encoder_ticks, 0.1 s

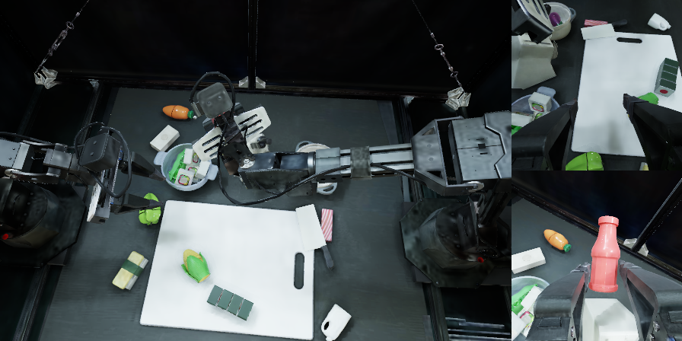R joints -3 22 -1 -74 59 88, 205 53 199, 85 35 -41, 46 -86 23, 29. L joints 4 -40 61 0 10 -2, 22 156 194, 3 -85 -52, -100 -7 5, 46. Camera -218 -26 787, 44 0 -90, 4 -100 2
2010,2302,2034,1205,2724,3047,29,2091,1594,2736,2047,2166,2020,46

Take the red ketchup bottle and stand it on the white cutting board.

2077,2279,2081,1137,2785,3099,0,2066,1597,2693,2032,2233,2015,46
